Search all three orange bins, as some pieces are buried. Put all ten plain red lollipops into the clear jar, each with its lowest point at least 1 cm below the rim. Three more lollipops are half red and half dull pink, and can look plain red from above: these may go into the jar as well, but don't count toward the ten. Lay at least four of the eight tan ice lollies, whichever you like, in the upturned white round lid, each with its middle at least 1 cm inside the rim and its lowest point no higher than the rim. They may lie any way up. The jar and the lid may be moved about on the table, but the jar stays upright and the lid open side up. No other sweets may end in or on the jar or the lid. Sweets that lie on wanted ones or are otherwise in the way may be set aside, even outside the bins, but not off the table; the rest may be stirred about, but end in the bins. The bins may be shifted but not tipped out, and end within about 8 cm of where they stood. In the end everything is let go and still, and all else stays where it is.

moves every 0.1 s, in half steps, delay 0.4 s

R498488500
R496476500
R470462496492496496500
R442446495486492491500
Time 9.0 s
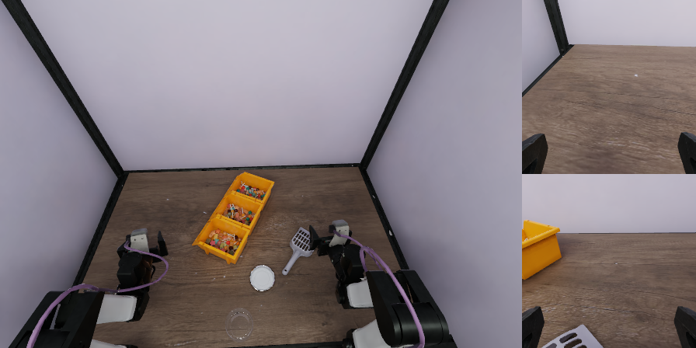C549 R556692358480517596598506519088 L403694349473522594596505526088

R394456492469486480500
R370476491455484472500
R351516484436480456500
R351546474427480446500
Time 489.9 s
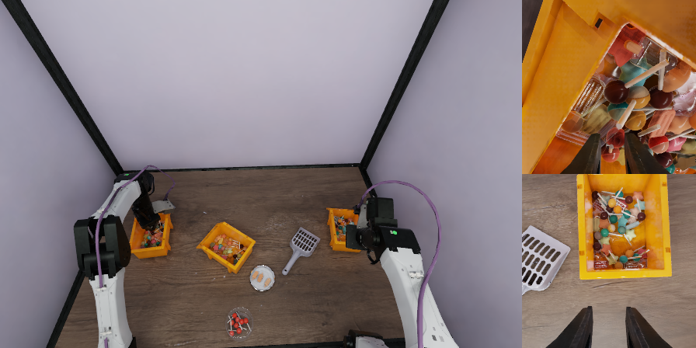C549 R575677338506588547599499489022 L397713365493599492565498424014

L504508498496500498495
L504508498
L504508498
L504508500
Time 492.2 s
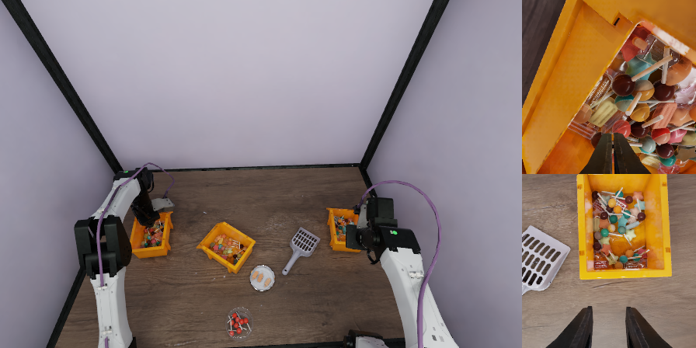C549 R575677338506588547599499489022 L397710367493599493565499424001

L546400460516512499500
L565424439510520497500
L601440407506538494500
L626442401510550495500
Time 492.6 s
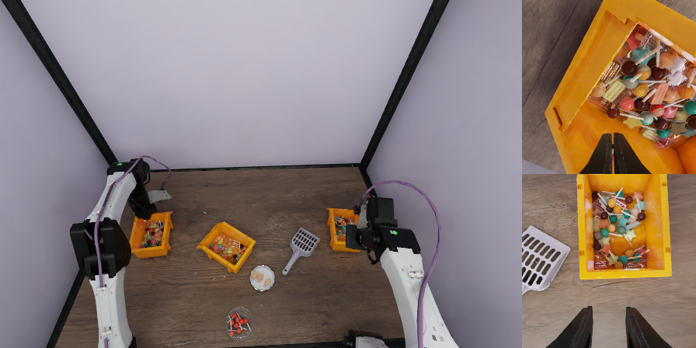C549 R575677338506588547599499489022 L397698368492600499565504424001

L640444396513560491500
L646444394515566489500
L644450394515570485500
L642460390511572485500
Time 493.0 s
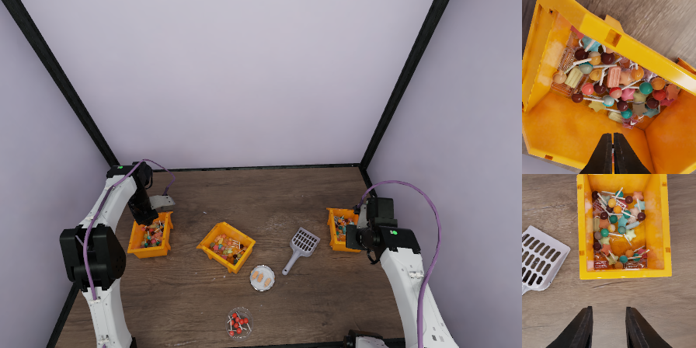C549 R575677338506588547599499489022 L407695354492600495555500416001

L644464386509578482500
L645468384509582482500
L645470378507588482500
L641470376507590482500
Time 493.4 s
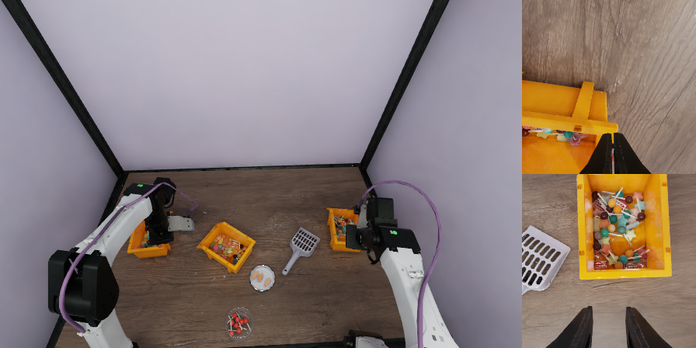C549 R575677338506588547599499489022 L428692336494600498523500403001

L637472379507582482500
L633478379505572484500
L623484385503550486500
L616488388503532488500
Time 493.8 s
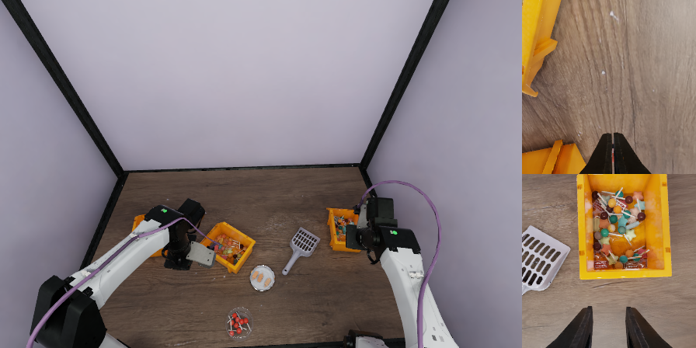C549 R575677338506588547599499489022 L450692318498600500478500402001

L604490400501510488500
L595494409501496490500
L574496432498488492500
L559492453498486492500
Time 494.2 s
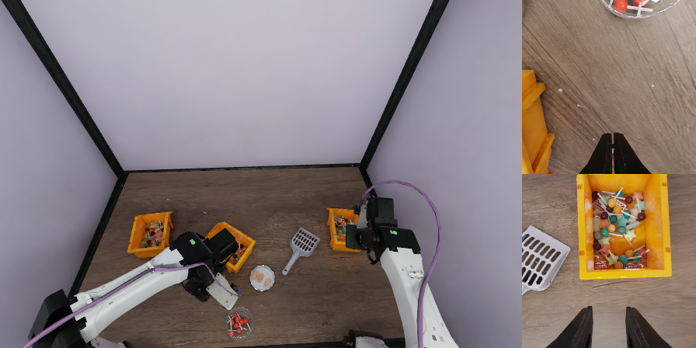C549 R575677338506588547599499489022 L470692300501600502444502417001

L539480478501486490500
L529470492503488488500
L522468497503490488500
L518468497503494490500
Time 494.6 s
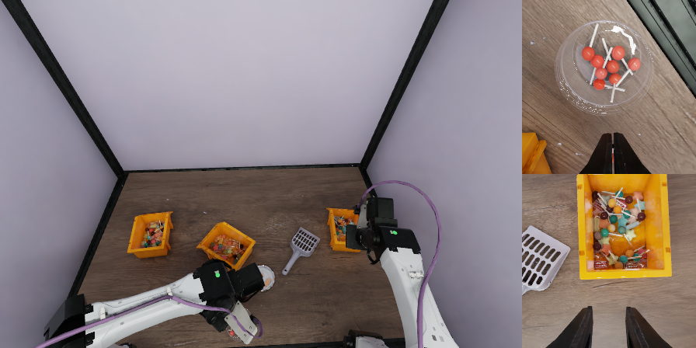C549 R575677338506588547599499489022 L481696287501600501440501420001

L518468497503496490500
L516468497503496490500
L516470497503496490500
L516470497503496490500
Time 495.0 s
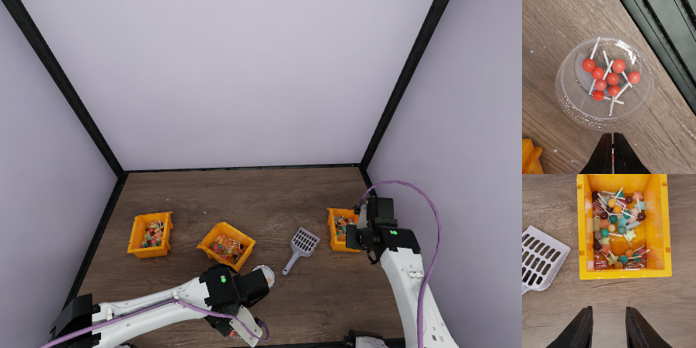C549 R575677338506588547599499489022 L482696287501600501443502418001

L516470497503496490500
L516470497503498490500
L514470497503498490500
L514470497501498490500
L514470497501498490500
L514470497501498490500
L514470495501498490500
L514470495501498490500
L514472495500498492500
L510474495500498492500
L510474495500498492500
L508476494500498494500
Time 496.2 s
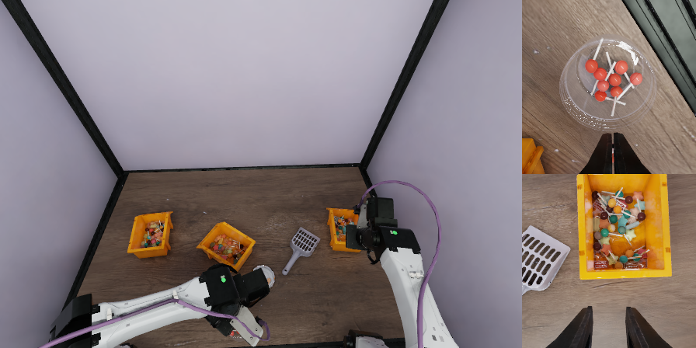C549 R575677338506588547599499489022 L483695287502600502444503417001

L508476492500498494500
L508476492500498494500
L508476492500498494500
L508476494500498494500
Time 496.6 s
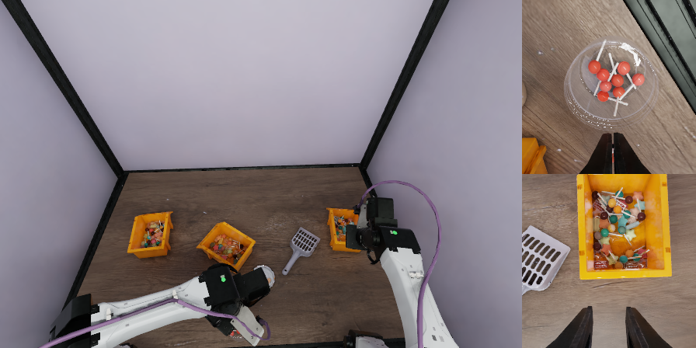C549 R575677338506588547599499489022 L483695287503600502444503417001

L508476494500498494500
L504480494500498494500
L500484494
L500484494
L500484494
L505486490
L511488489
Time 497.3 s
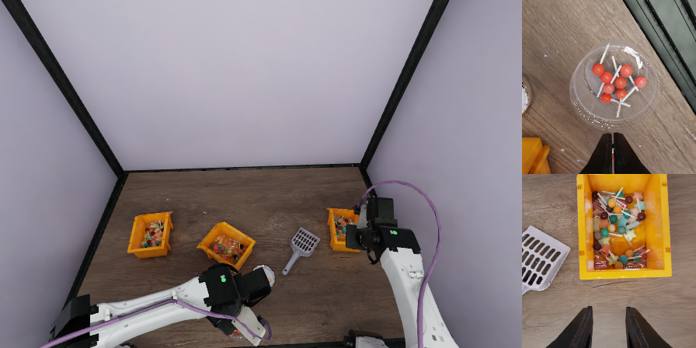C549 R575677338506588547599499489022 L484694287504600503444504417001

L521492483
L531498480
L531498482
L527500485
L518500493
L514500499500496496500
L512518501
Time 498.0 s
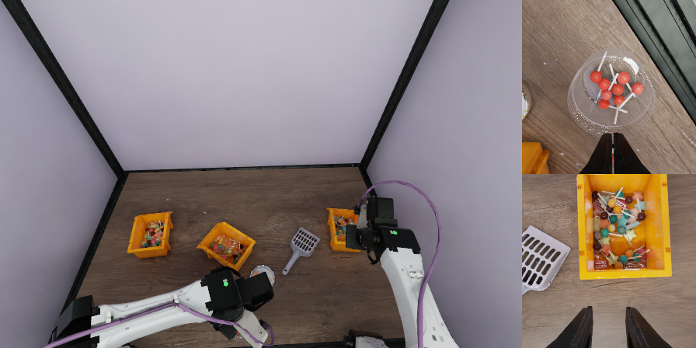C549 R575677338506588547599499489022 L486694284504600502443504418001

L510536499
L508560498
L500578496
L502570496
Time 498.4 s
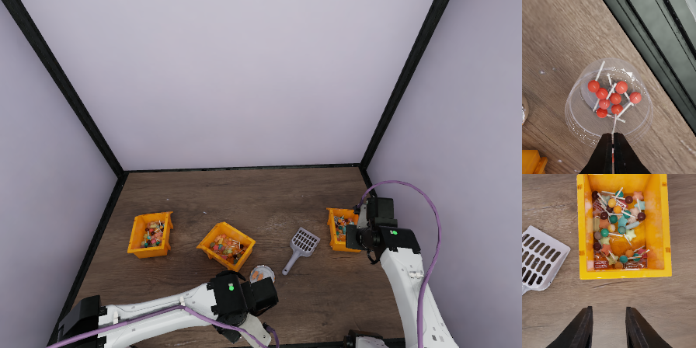C549 R575677338506588547599499489022 L488695283504600502444504417001

L506552498
L510526499500498494500
L508514498
L504508496500498498515
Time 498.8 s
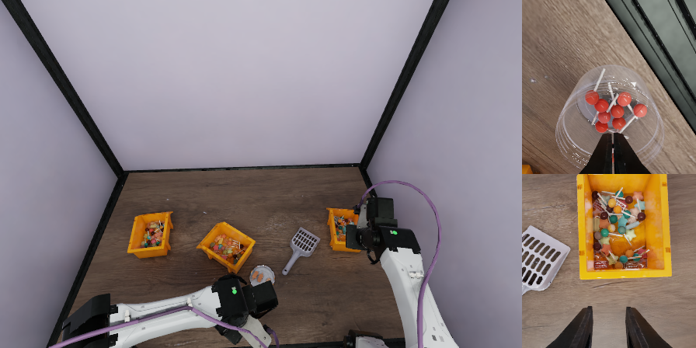C549 R575677338506588547599499489022 L487703283503600502444503417001

L498508494498498500515
L496508492498498500513
L494506492
L494508492
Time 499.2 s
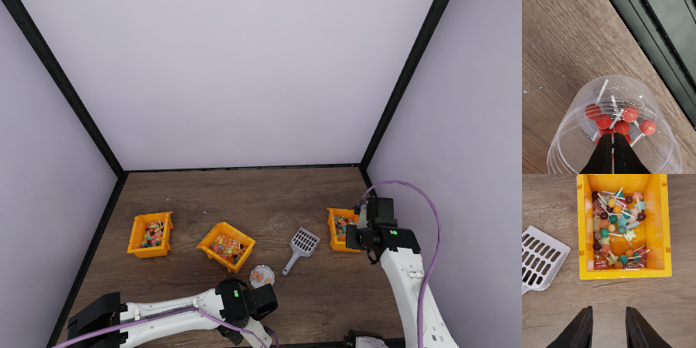C549 R575677338506588547599499489022 L489707284505600503444506417003

L494506492
L494506492
L494506492
L494506492
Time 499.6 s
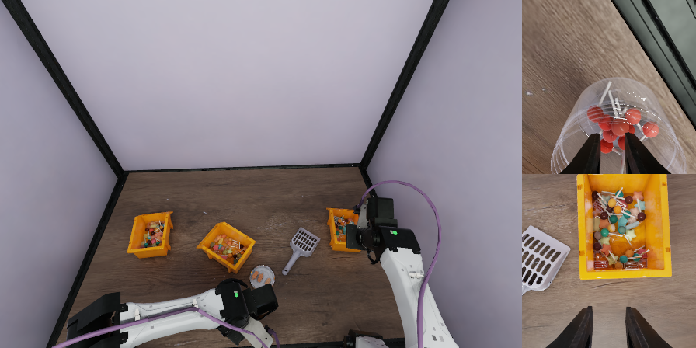C549 R575677338506588547599499489022 L489708284506600503445506417016

L492506492
L492506492
L494504494
L496502494
L496500494
L496500494
L496500494
L496500494
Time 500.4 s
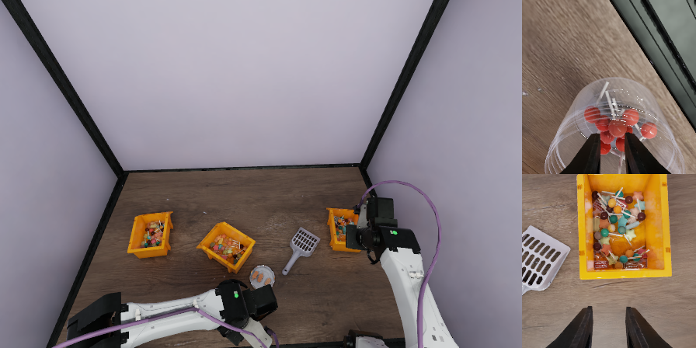C549 R575677338506588547599499489022 L489708284505600503445505417016

L496500494
L498500494
L498500496
hold
L500484498
L500470498
L502434498
L504400500
L504380506
L492380506
L455412522498490498500
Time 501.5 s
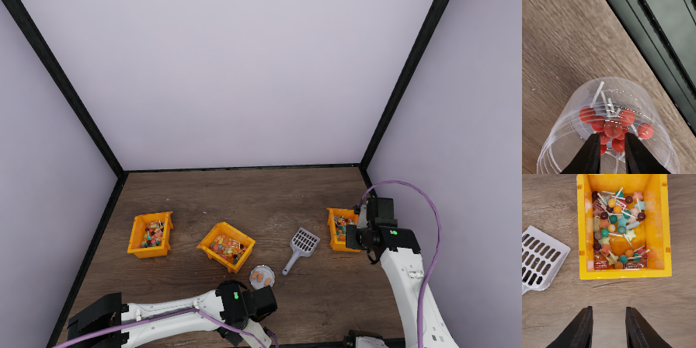C549 R575677338506588547599499489022 L488708283503600502445504417016

L426442538494484500500
L390466570492470498500
L365480591492462494500
L351490596490458491500
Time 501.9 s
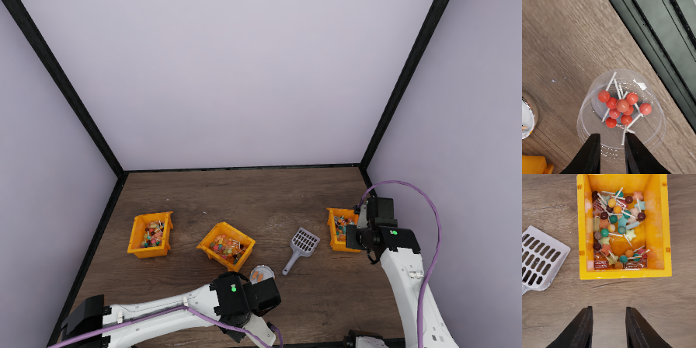C549 R575677338506588547599499489022 L490693284507600503446507416016

L350492598491456489500
L359492596489456487500
L361494595487456487500
L363496591487458487500
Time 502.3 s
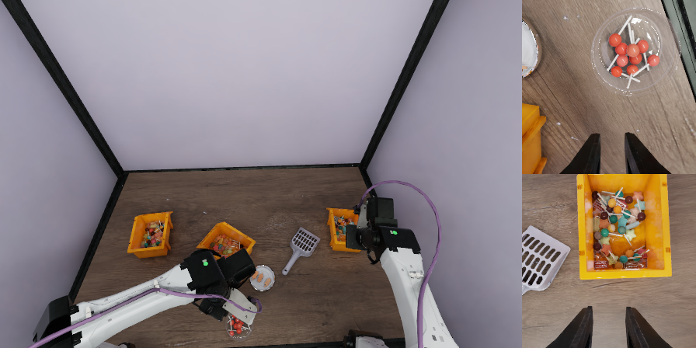C549 R575677338506588547599499489022 L472690298509600502467505406016

L365498591485460487500
L368494599487466487500
L372490605489470485500
L370488605491476485500
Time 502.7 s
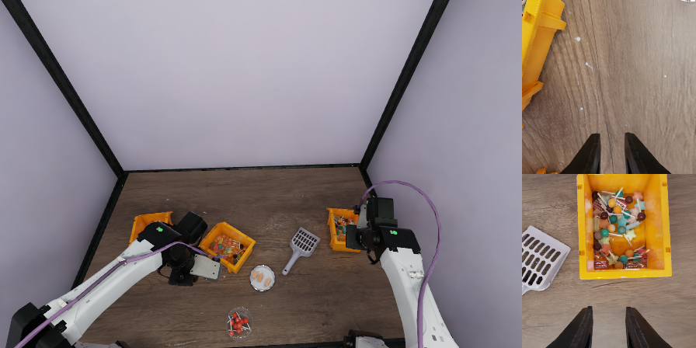C549 R575677338506588547599499489022 L448690315514599502499502400016

L368490601491480485500
L375490593491488485500
L381492586491492485500
L411494559491498485500
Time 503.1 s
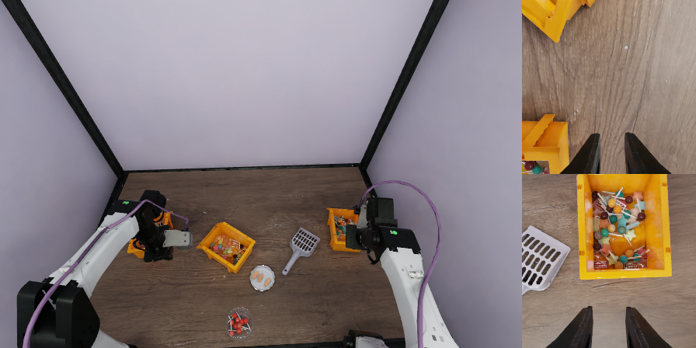C549 R575677338506588547599499489022 L425691333518598500524495403016

L438496537491500487500
L478510503487504489500
L503522486485506489500
L517544477481506489500
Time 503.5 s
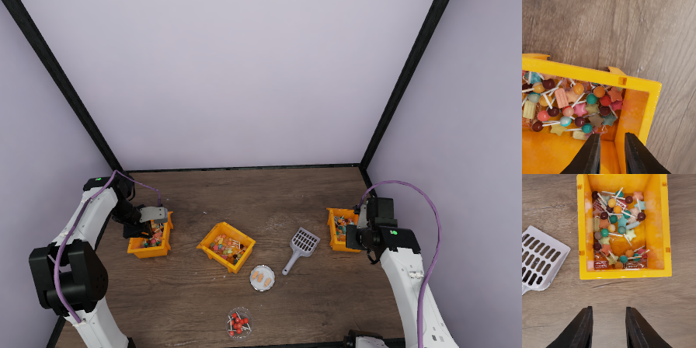C549 R575677338506588547599499489022 L405691350522597500534492406016

L523562473478504491500
L528576471476504491500
L529580476478502491500
L525562489484502493500
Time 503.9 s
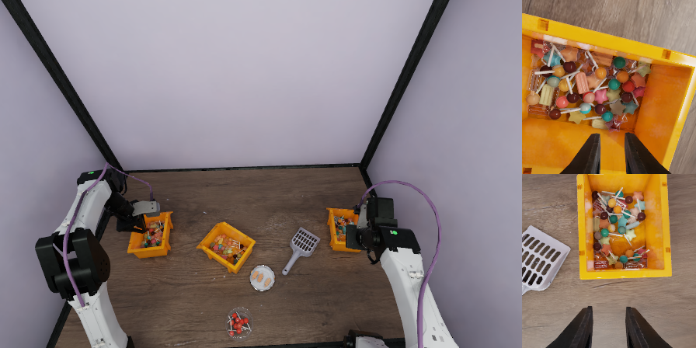C549 R575677338506588547599499489022 L401694352525597496534487407016

L518544493488500493500
L510524499494498496500
L506512496496498496500
L506508494496498496500
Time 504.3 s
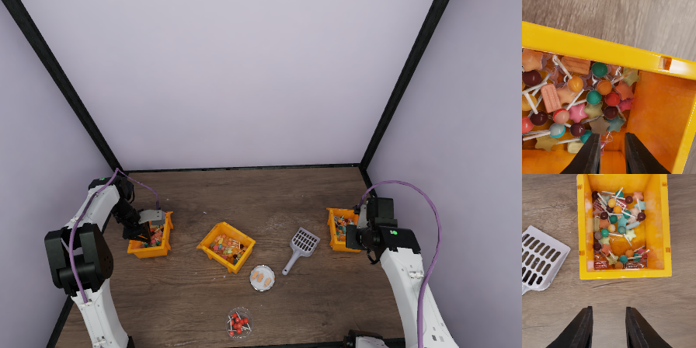C549 R575677338506588547599499489022 L405705347527595484532475409016

L506504494496500496500
L506504492494500496500
L506504492494500496500
L506504492496500496500
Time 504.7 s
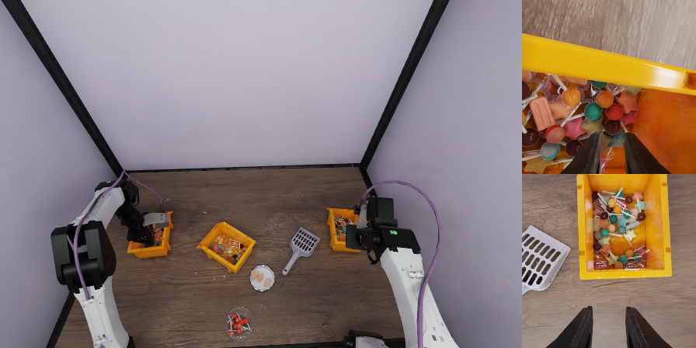C549 R575677338506588547599499489022 L405708348527595483532475409016

L506504492494500496500
L506504492494500496500
L506502492494500496500
L506502492494500496500
L506502492494500496500
L506502492494500496500
L506502492494500496500
L506502494496500496500
L506500494
L504496496
L502496496
L502496496
